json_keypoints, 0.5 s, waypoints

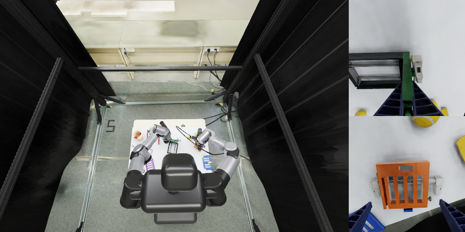R 359 -278 66, 0 1 -100, 92 -39 0, 103. L 405 22 67, -6 -25 -97, 98 -20 -1, 13. Camera 40 -1 1440, 42 -1 -91, -2 -100 1
{"right": {"points": [358.9, -278.5, 186.3, 302.5, -253.7, 66.3, 415.9, -301.8, 66.2]}, "left": {"points": [411.7, 51.7, 182.6, 421.4, 18.3, 66.5, 388.6, 24.9, 66.7]}}

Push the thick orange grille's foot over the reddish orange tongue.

{"right": {"points": [356.7, -278.8, 171.9, 300.0, -254.1, 52.0, 413.7, -302.0, 51.8]}, "left": {"points": [411.8, 51.4, 182.8, 414.9, 19.3, 66.7, 395.3, 23.3, 66.9]}}
